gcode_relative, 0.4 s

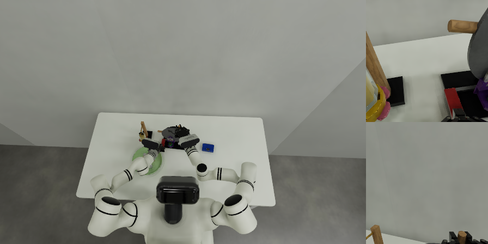R 484 -16 247, 90 35 -27, 34 -94 -10, 14. L 457 108 45, 67 -22 -71, -30 -95 0, 0. Camera -86 -41 1330, 49 0 -87, -2 -100 -1

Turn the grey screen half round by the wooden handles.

T1 G91 G1 X4.3 Y27.6 Z-1.3 A-12.4 B-4.5 C4.2 S14.3
T2 G91 G1 X-18.2 Y22.1 Z14.0
